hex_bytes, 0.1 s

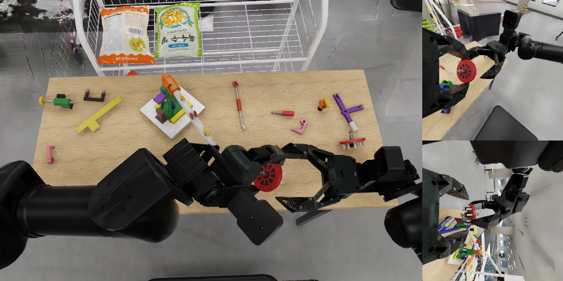R 123 624 180, -100 0 2, 2 1 100, 85. L 121 627 182, 58 79 20, -58 57 -58, 66. Camera 846, 0 92 38, 100 0 0

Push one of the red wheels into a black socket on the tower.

805800826800800800187800800800800800800BD4
